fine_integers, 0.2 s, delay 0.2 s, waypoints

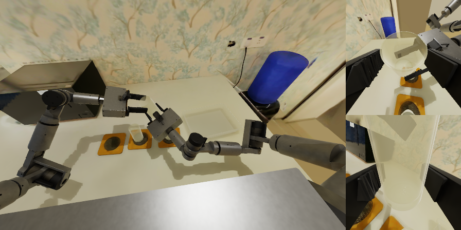R 518 44 238, 89 44 -8, 44 -83 34, 62. L 510 79 297, 10 -93 -35, -99 -8 -7, 72. Base. Head -8 49. Camera 86 -9 682, 65 -8 -75, -13 -99 -1
51780,4376,23837,-20697,-8837,-20768,6163,51033,7905,29666,15206,-14705,11284,7183,0,0,0,-1391,8502

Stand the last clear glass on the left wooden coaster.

51775,4400,23838,-20718,-8774,-20719,4912,51085,7279,29502,15149,-14749,11303,7196,1,0,2,-1380,8485
